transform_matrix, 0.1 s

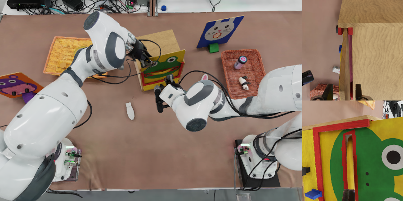R 310 -53 246, 79 20 -57, 56 14 82, 0. L 378 25 315, 13 -50 -85, 97 24 0, 30. Camera -98 23 1034, 35 0 -94, -1 -100 -1
right matrix: -0.246 0.557 0.793 0.310 0.969 0.138 0.203 -0.053 0.004 0.819 -0.574 0.246; gripper: 0.000
left matrix: -0.207 0.970 0.130 0.378 0.829 0.244 -0.504 0.025 -0.520 0.004 -0.854 0.315; gripper: 0.030

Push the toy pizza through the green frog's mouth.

right matrix: -0.241 0.559 0.793 0.311 0.971 0.139 0.196 -0.051 -0.001 0.817 -0.577 0.242
left matrix: -0.207 0.970 0.131 0.378 0.829 0.245 -0.503 0.025 -0.520 0.004 -0.854 0.315
